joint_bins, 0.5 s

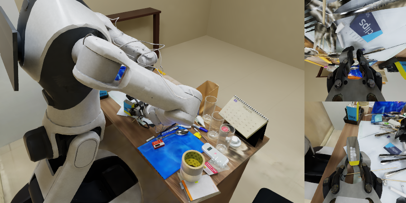R joints -25 -55 -27 -84 -54 -21 -23, 241 38 57, -16 91 -38, 99 17 0, 28. L joints 14 -71 16 -69 32 -32 -66, 422 175 34, 0 21 -98, -100 2 1, 7. Camera -190 -734 784, 48 63 -61, 80 -60 0

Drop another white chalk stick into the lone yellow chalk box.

128 128 128 128 128 128 128 51 123 189 106 17 113 187 135 0
